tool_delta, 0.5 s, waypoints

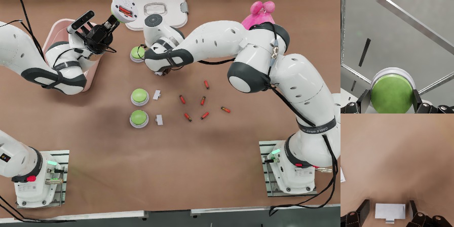R -66 1185 729, 0 100 1, 78 0 -63, 64. L -158 667 609, 62 -78 4, -38 -34 -86, 66. Camera 1195, -1 92 39, 100 1 0

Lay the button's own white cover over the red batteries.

R499502499499499500460 L500500500500500500461
